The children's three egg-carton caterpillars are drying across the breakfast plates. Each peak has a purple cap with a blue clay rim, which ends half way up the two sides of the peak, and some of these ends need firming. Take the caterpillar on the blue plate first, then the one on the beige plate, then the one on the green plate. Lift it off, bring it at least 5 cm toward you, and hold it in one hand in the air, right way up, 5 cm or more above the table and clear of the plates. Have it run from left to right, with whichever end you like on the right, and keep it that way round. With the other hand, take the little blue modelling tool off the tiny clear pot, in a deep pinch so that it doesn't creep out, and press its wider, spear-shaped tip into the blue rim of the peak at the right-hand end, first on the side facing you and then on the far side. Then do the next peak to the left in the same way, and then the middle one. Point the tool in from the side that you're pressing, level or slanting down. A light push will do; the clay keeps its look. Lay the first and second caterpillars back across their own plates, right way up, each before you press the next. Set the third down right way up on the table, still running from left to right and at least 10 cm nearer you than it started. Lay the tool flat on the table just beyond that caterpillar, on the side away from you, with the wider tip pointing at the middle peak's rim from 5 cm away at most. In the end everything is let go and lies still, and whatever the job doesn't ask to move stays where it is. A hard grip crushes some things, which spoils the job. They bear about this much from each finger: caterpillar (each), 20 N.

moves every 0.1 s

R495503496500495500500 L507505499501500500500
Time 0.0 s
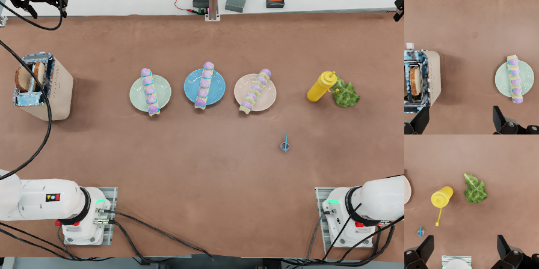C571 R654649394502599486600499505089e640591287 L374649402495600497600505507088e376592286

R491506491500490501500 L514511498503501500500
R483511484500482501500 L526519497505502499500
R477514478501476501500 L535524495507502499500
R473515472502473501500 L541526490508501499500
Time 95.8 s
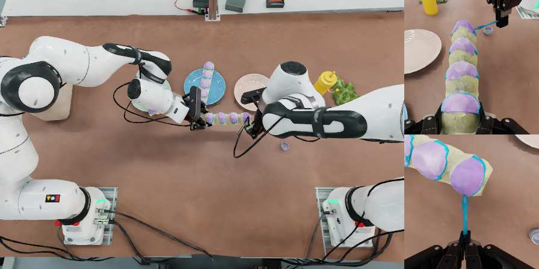C571 R544725326486596477591522536004e623590275 L502732347570571500499500400047e387619325

R497504502
R498503500
hold
hold
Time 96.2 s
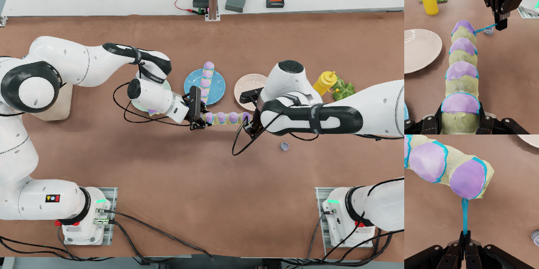C571 R543726326486596475591522535004e622590277 L502732347570571500499501400047e387619325

R501498500
R501498500
R501498500
R501498500
R501498500
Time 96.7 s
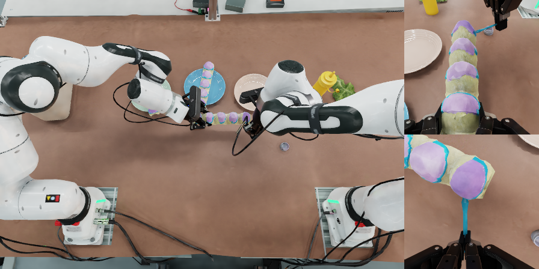C571 R543726326486596476591522536004e622590277 L502732347570571500499501400047e387619325

R501498500
R501498500
R501498500
R501498500
R501498500
R501498500
R501498499
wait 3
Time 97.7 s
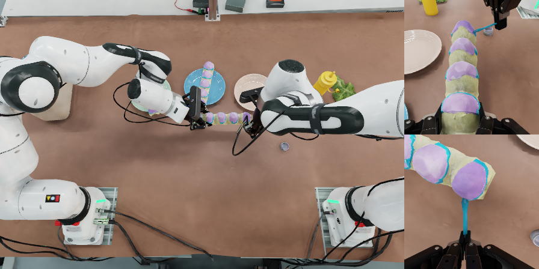C571 R543725327486596476590522536004e623590277 L502732347570571500499501400047e387619325

R501501499
R501502500
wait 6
R500501501
R500501502
R500501502
R500501502
R500501502
R500501502
R500501502
R500500502
hold
hold
hold
hold
hold
R500501497500498500496
R502501493501495500496
R506500491503487500496
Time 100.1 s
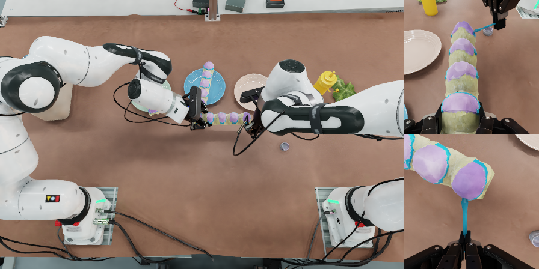C571 R544726327486596476590522538004e623590277 L503732347570571500499501400047e387619325

R510498490505480500496
R513492491506475500496
R514486493507473500496
R514479496507472499496
